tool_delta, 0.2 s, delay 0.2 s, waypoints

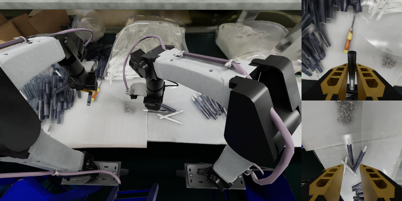R 10 485 255, 0 100 2, 18 -2 98, 33. L -267 473 313, -5 100 7, 100 5 5, 14. Camera 573, -1 88 48, 100 1 0

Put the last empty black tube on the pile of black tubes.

R513493538503498488501 L538351499500509480486
